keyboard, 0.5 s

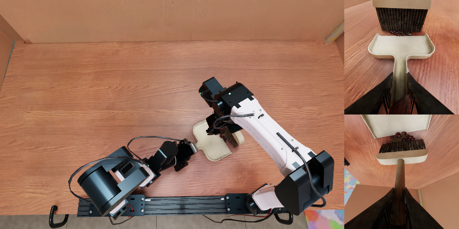R 239 710 264, 50 84 21, -34 -3 94, 20. L 76 872 182, 72 57 40, 47 2 -88, 26. Camera 897, 0 93 36, 100 0 0

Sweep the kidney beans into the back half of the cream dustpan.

R> a23 r4 s11 i1 x20 L> x26
